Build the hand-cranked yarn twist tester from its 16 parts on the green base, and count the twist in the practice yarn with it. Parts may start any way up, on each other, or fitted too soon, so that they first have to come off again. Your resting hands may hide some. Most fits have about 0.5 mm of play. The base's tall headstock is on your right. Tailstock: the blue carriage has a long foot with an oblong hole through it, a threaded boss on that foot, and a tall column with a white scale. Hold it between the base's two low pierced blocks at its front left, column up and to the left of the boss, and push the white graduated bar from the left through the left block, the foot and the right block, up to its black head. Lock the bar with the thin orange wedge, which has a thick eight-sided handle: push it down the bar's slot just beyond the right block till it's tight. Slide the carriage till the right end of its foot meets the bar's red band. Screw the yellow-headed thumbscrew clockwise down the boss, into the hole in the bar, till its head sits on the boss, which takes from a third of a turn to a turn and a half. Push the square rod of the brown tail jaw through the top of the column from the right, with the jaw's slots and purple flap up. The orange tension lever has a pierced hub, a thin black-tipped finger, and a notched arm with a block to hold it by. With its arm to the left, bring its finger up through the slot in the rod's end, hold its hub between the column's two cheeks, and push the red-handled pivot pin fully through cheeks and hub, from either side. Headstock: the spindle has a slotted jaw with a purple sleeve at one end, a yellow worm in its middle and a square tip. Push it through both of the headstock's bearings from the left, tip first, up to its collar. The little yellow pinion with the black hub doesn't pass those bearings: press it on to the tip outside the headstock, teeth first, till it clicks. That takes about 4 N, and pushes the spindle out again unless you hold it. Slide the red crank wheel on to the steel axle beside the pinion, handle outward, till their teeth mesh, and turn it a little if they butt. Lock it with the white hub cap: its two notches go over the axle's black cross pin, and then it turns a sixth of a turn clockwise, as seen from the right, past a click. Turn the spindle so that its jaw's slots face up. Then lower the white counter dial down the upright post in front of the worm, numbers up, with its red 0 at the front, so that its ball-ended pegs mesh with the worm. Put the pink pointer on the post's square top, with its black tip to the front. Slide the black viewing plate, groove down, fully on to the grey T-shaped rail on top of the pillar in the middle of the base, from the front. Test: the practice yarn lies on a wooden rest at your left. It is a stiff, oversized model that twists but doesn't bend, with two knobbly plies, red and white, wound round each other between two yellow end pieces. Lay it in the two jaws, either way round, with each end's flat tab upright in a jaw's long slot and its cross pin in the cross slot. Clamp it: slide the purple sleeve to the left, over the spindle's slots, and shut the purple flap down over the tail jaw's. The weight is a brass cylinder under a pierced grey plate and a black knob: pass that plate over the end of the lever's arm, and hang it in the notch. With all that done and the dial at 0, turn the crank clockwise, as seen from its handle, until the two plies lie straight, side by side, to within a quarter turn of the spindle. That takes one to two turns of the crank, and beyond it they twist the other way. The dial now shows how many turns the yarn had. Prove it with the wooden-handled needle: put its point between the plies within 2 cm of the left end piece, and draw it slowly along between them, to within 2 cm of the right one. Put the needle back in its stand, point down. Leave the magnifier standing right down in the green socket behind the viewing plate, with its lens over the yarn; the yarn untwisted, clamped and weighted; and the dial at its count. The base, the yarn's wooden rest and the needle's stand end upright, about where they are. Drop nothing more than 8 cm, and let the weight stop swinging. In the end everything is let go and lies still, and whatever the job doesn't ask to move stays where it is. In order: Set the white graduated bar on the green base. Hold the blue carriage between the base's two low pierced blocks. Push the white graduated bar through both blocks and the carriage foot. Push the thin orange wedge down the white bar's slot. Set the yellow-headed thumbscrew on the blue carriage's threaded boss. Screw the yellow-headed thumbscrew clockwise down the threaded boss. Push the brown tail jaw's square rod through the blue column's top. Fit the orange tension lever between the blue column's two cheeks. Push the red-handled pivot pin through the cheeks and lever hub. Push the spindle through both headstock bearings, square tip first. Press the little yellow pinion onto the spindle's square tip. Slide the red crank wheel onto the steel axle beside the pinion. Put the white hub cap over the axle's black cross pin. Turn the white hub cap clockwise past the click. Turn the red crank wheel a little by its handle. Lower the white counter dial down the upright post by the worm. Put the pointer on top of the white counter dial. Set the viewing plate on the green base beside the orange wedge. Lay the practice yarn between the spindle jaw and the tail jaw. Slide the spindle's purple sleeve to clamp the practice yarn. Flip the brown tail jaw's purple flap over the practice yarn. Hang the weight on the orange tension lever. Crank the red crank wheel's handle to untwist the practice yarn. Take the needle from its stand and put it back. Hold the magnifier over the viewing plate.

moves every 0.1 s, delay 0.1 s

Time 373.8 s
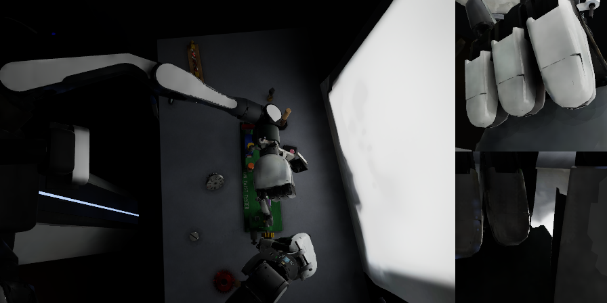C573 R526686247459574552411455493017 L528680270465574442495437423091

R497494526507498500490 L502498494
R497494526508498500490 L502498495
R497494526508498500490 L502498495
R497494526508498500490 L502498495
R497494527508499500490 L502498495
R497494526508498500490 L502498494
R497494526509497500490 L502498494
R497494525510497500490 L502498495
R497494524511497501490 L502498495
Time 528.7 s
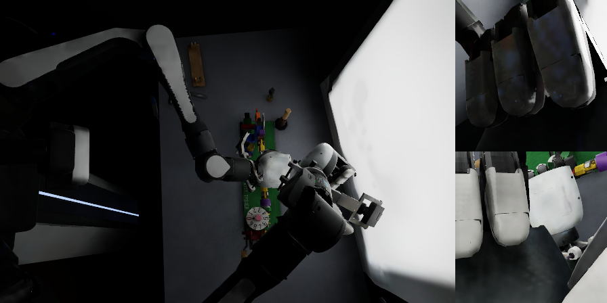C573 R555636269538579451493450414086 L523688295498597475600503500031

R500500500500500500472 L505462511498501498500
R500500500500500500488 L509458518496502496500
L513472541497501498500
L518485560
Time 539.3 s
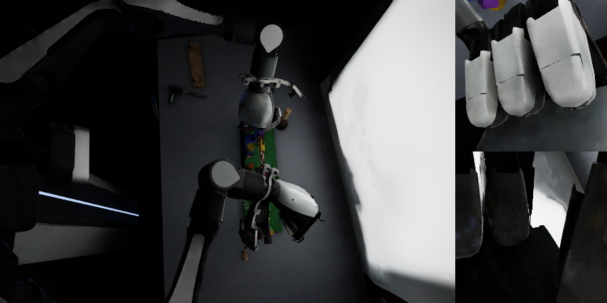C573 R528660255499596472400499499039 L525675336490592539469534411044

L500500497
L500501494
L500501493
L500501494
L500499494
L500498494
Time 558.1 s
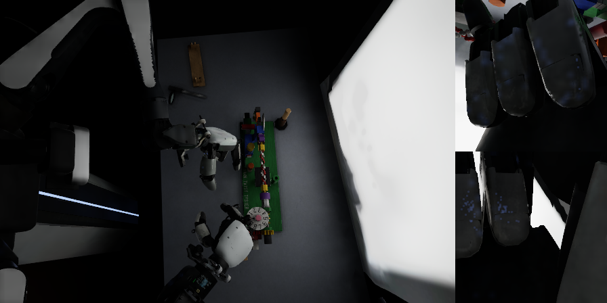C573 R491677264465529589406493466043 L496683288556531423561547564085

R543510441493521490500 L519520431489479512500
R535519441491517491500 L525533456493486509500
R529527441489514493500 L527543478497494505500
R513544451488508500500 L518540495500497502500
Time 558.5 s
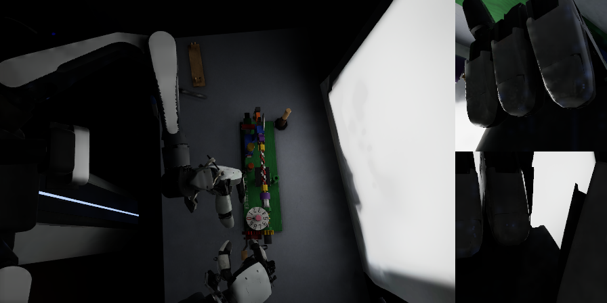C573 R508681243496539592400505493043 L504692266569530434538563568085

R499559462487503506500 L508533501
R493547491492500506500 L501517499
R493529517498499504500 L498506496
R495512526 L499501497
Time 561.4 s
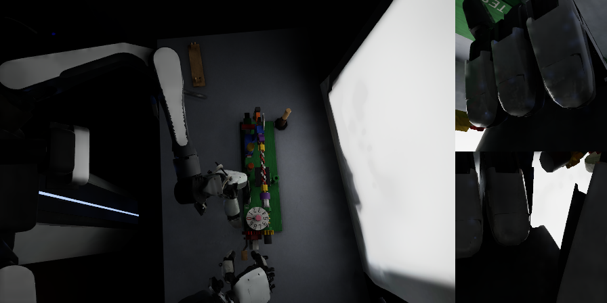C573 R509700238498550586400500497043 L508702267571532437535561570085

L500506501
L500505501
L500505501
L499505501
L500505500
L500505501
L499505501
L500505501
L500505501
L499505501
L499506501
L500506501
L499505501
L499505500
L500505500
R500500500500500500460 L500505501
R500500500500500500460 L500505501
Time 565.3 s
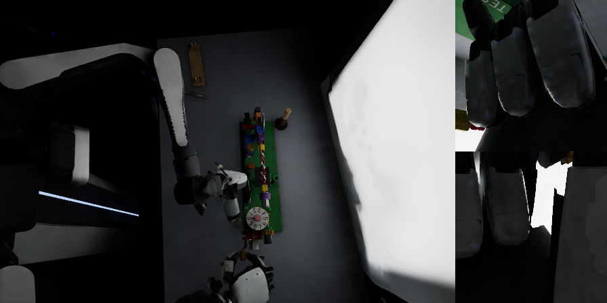C573 R508698238499552586400501498015 L508702267571532437536561571085

R497492500 L499505501
R497491500 L500505501
R498491500 L500505501
R499491501 L499505500
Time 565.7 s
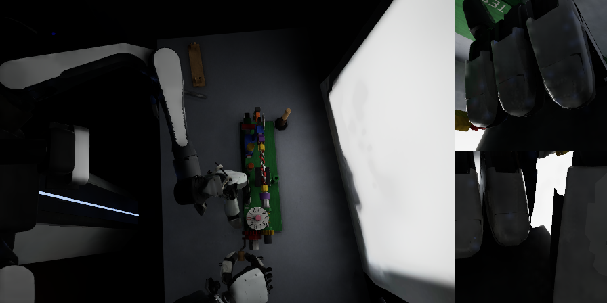C573 R507696238499552586400501498015 L508702267571532437536561571085

R500491500 L500505501
R501491500 L500505501
R501491500 L500505501
R502490500 L500505501
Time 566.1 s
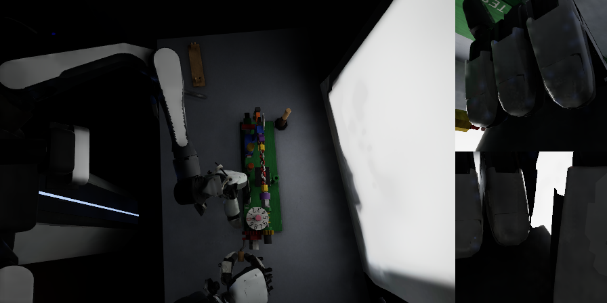C573 R507694238498552586400500498015 L508702267571532437536561571085

R502491501 L500505501
R503491501 L499505501
R504490501 L499506501
R504490501 L500505501
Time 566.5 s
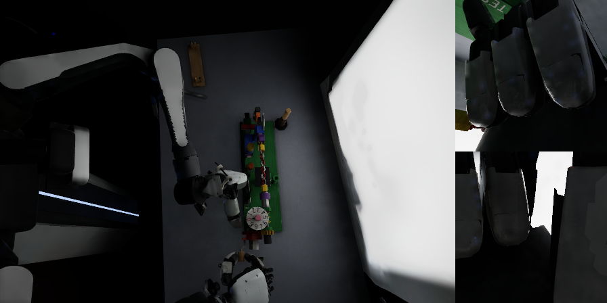C573 R507692238497552585400499498015 L508702267571532437536561571085

R506489500 L500505501
R508487500 L499505500
R508487501502501497490 L499506501
R509489500 L500505501
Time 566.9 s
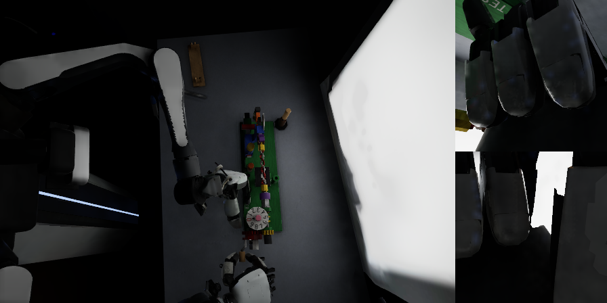C573 R508690238497552585400498497015 L508702267571532437536561571085

R509490501 L500505501
R509490501 L500505501
R510490502 L499505500
R512491501 L500505501
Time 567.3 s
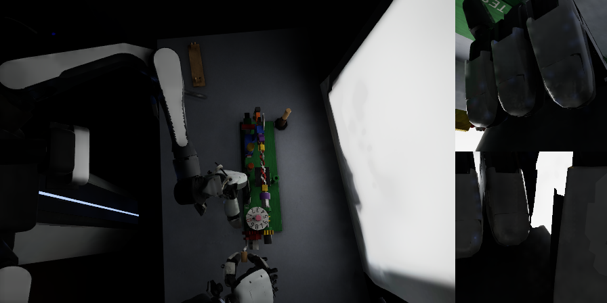C573 R509688238497552585400499497015 L508702267571532437536561571085

R512492501 L500505501
R513492501 L500505501
R500500500500500500490 L500505501
R500500500500500500490 L500505501
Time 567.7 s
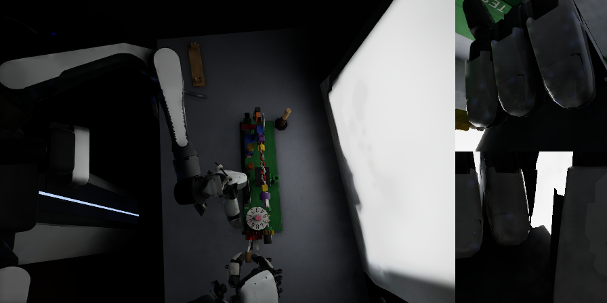C573 R512686238498551586400499498015 L508702267571532437536561571085

L500505501
L499506501
L499505500
R503499501 L500505501
R506497501501500499490 L500505501
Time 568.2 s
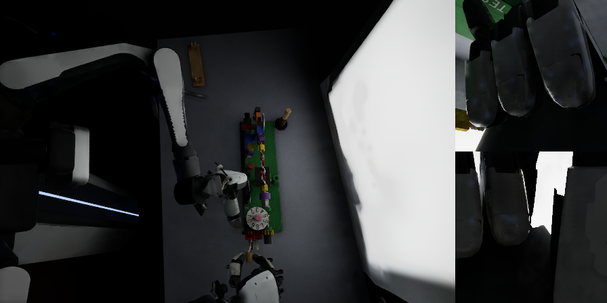C573 R512686238498551586400500498015 L508702267571532437536561571085

R506497502 L499505500
R507498501 L499506501
R508498501 L500506501
R507498501 L500505501
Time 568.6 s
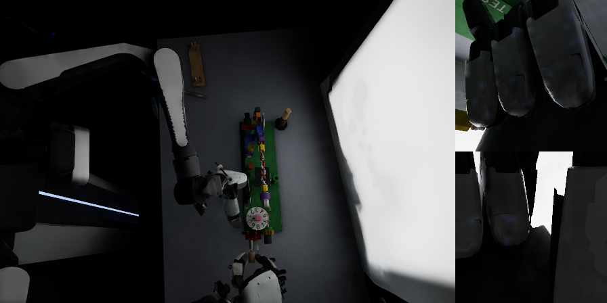C573 R514685238498551586400500497015 L508702267571532437536561571085

R508499501 L500505501
R508500501 L500505501
R508500501 L499505501
R508501501 L499505501
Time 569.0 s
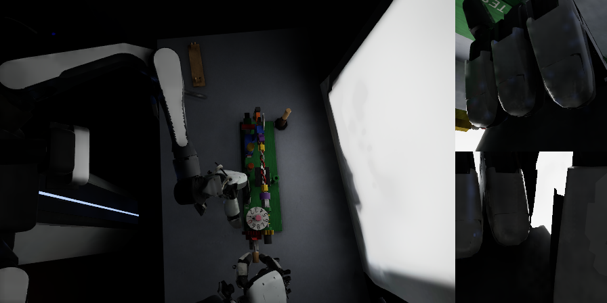C573 R517684238498551586400500498015 L508702267571532437536561571085

R508501501 L500505501
R507501501 L500505501
R507502501 L500505500
R508503501 L499505501
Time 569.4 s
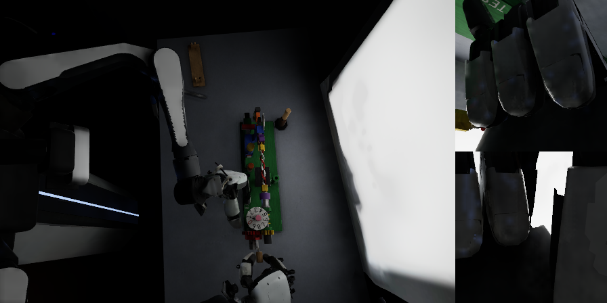C573 R519685238498551586400500498015 L508702267571532437536561571085

R508503501 L500505501
R507503501 L500505501
R507504501 L499505501
R506504501 L499505501
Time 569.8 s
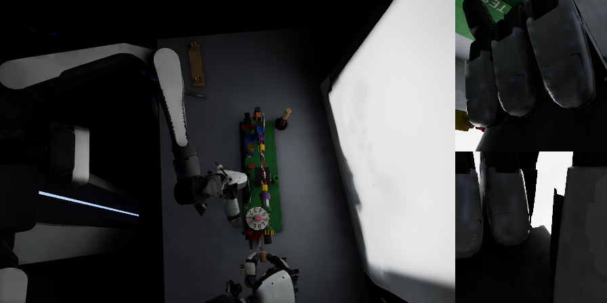C573 R521686238498551586400500498015 L508702267571532437536561571085

R506505501 L500505500
R506505501 L500505500
R506505501 L500505501
R505506500 L500505501
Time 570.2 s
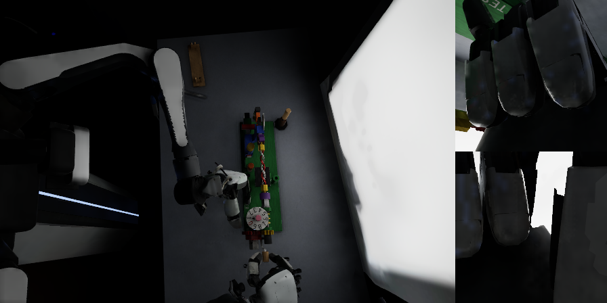C573 R523688238498551586400500498015 L508702267571532437536561571085

R505507500 L500505500
R504507501 L499505500
R503507501 L499505501
R503507501 L500505501
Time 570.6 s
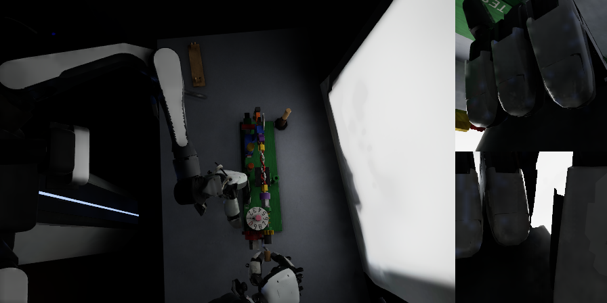C573 R525690239498551586400500497015 L508702267571532437536561571085

R503507501 L500505500
R502507501 L499505501
R502508501 L499505501
R502508501 L500505501
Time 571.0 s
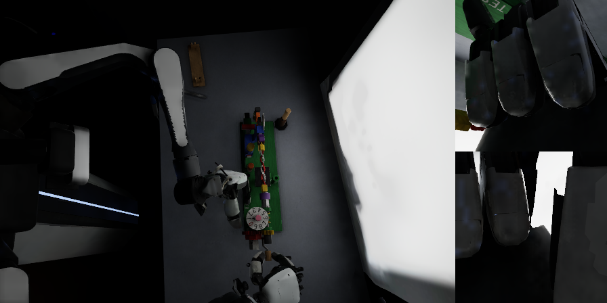C573 R526692239498551586400500497015 L508702267571532437536561571085

R501508501 L500505500
R500508501 L499505501
R500507501 L500505501
R499507501 L499505500
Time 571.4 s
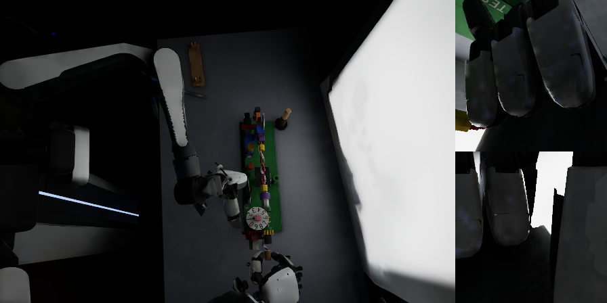C573 R526695239498551586400500497015 L508702267571532437536561571085

R499508501 L499505501
R498508501 L500505501
R497508501 L500505501
R497508501 L499505501
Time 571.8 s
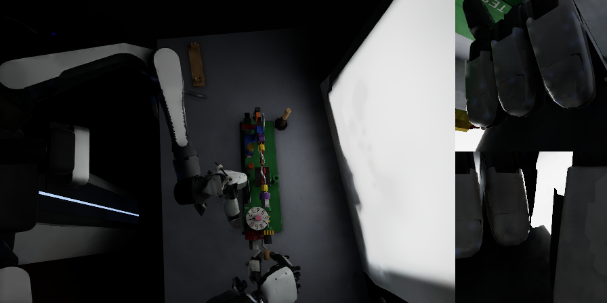C573 R525697239498551586400500497015 L508702267571532437536561571085

R497507501 L500505501
R496508501 L500505501
R495508501 L499506501
R494508501 L500505501
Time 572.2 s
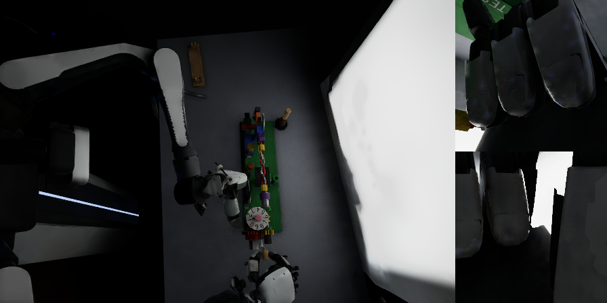C573 R524698239499550586400501498015 L508702267571532437536561571085

R493508501 L500505500
R491510501 L499506501
R490511501 L499506501
R488511500 L500505501
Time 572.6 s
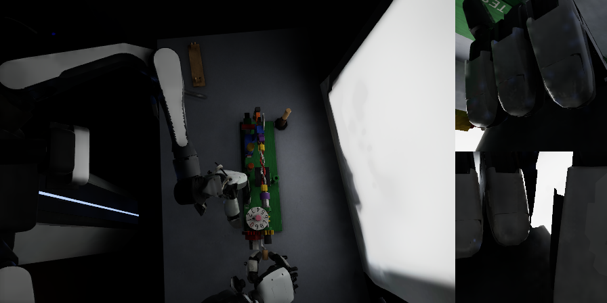C573 R524698239500550587400504498015 L508702267571532437536561571085

R486512500499500503490 L500505501
R485513500499499503490 L500505501
R484513501499498504490 L499505500
R482513500498499505490 L499505501
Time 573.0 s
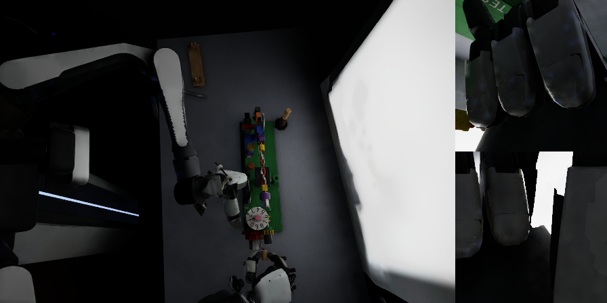C573 R524699238503548587400506500015 L508702267571532437536561571085

R481514500498499505490 L500505501
R500500500500500500490 L500505501
R500500500 L500505501
R497502500 L499505501
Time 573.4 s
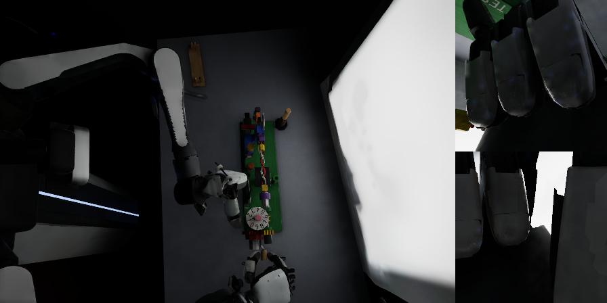C573 R524699238505549587400508501015 L508702267571532437536561571085

R497502500 L499505500
R497503501 L500505500
R495505502499499504490 L500505501
R493507502499498507490 L500505501
R493507502499498507490 L499505501
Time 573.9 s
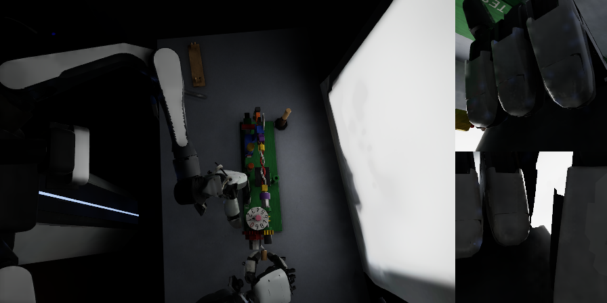C573 R524699238503549587400506501015 L508702267571532437536561571085

R491509501498498505490 L500505501
R491508501499498503490 L500505501
R492506502 L499505501
R491506501 L499505500
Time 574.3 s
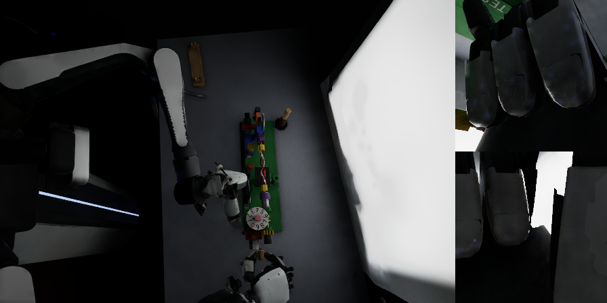C573 R522701238499550587400501499015 L508702267571532437536561571085

R490505502 L500505501
R491504502 L500505501
R491503502 L499505501
R491503501 L500505501
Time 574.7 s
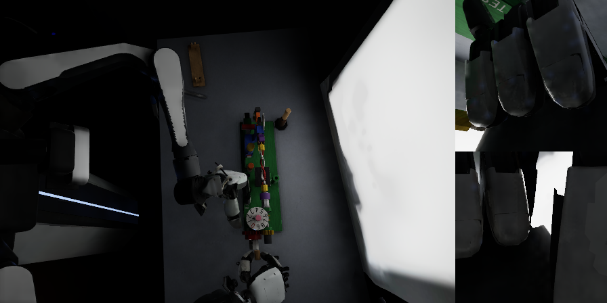C573 R519702238499550587400500499015 L508702267571532437536561571085

R491502502 L500505500
R491501502 L499505501
R490501502 L499505501
R491501501 L500505500
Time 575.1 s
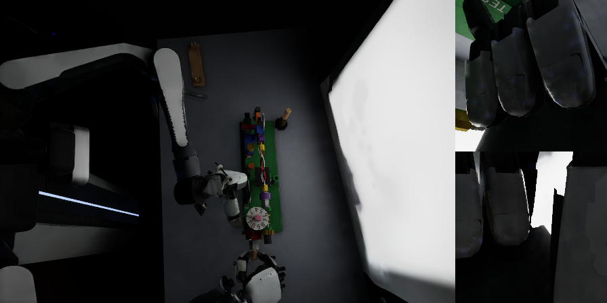C573 R516703238499550587400500499015 L508702267571532437536561571085

R491500501 L500505501
R491499501 L499505501
R492499501 L500505501
R492498501 L500505501
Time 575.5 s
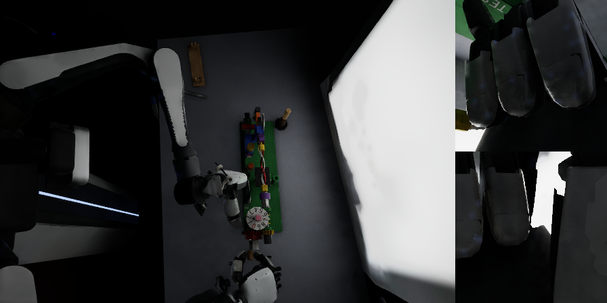C573 R514702238499550587400500499015 L508702267571532437536561571085

R491498501 L499505501
R492498501 L499505500
R493497501 L500505501
R492496501 L500505501
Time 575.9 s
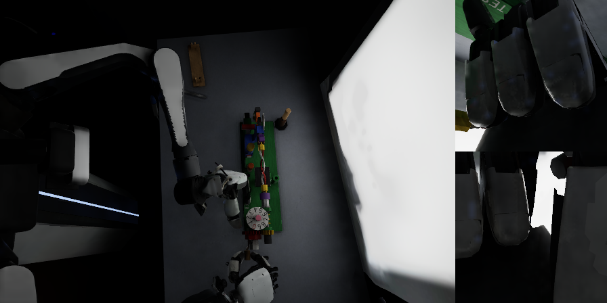C573 R512701238499550587400500499015 L508702267571532437536561571085

R493496501 L499505501
R493496501 L499505500
R493495501 L500505501
R494495501 L499506501
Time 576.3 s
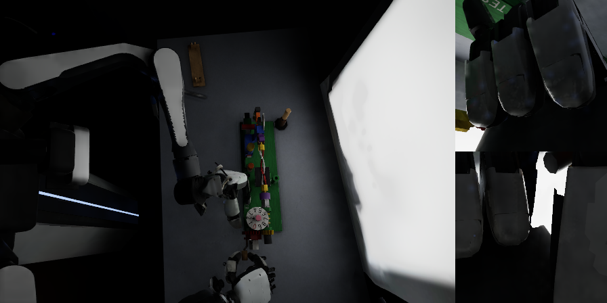C573 R510700238499550587400500499015 L508702267571532437536561571085

R495494501 L500505501
R495494501 L500505501
R495494501 L500505501
R496494501 L500505501
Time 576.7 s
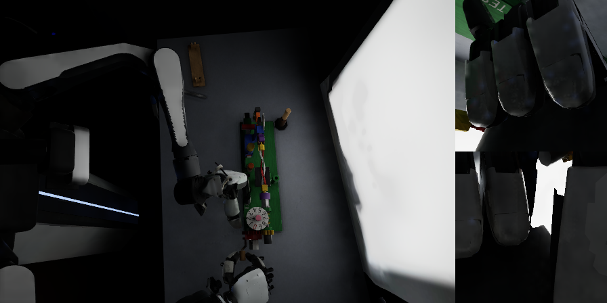C573 R508698238499550587400500499015 L508702267571532437536561571085

R497493501 L500505501
R497494501 L499506501
R497493501 L499506501
R497493501 L499505500
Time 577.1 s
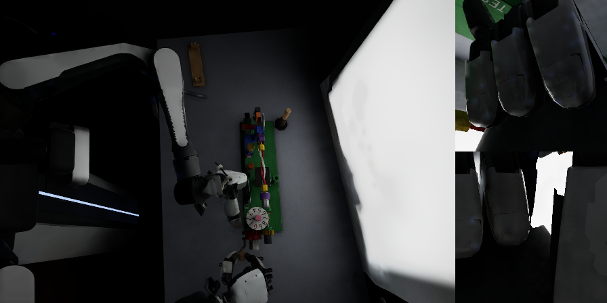C573 R507696238499550587400500499015 L508702267571532437536561571085

R497494501 L499505500
R499493501 L500505501
R499492501 L500505501
R499493501 L500505501
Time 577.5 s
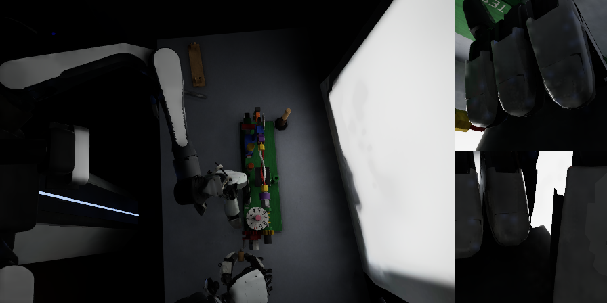C573 R507694238499550587400499499015 L508702267571532437536561571085

R500493501 L499505501
R501493501 L499505500
R501493501 L500505501
R502493501 L500505501
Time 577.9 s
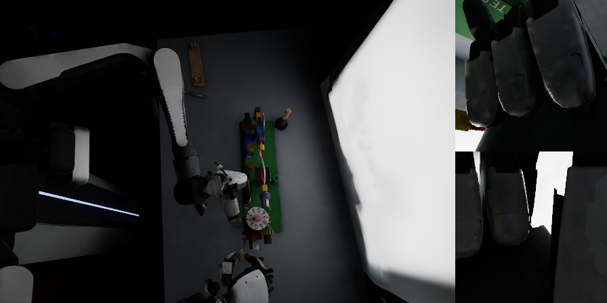C573 R507692238498551586400499498015 L508702267571532437536561571085

R503492501 L499505501
R504491501 L499505501
R505490501 L500505501
R506489501 L500505501
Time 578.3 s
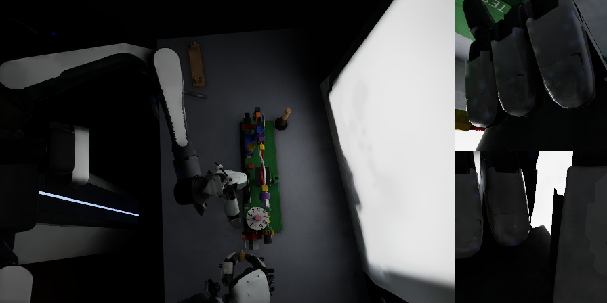C573 R507691238497551586400497498015 L508702267571532437536561571085

R507489501 L499505501
R509489501501500497490 L500505501
R511487501501501496490 L500505501
R512487501502501496490 L499505501
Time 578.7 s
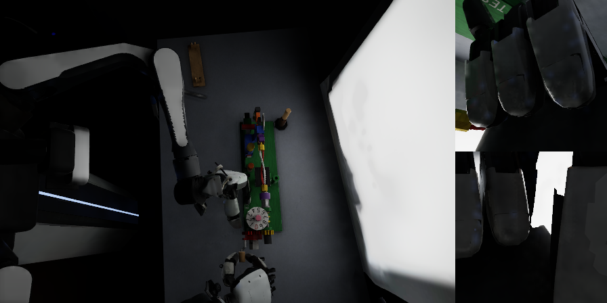C573 R508690238495553585400495497015 L508702267571532437536561571085

R514486502502501496490 L500505501
R515485502502501496490 L500505501
R514487502502501496490 L500505501
R500500500500500500490 L499506501
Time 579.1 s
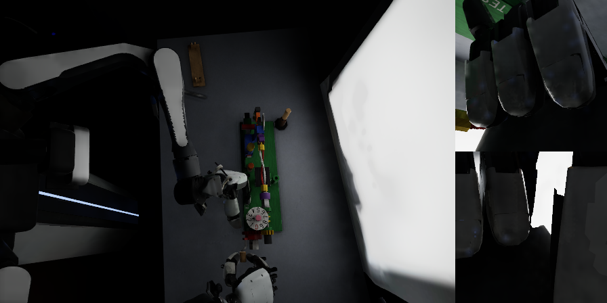C573 R508689238493553584400494496015 L508702267571532437536561571085

L499505501
R502498500 L500505501
R503498500 L499506501
R503498500 L500506501
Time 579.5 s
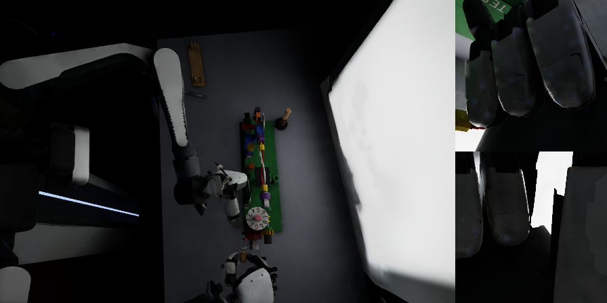C573 R508689238493553584400494496015 L508702267571532437536561571085

R504495500502501496490 L500506501
R506493500503502493490 L500505501
R506494500503503493490 L500505501
R506494500502502496490 L499506501
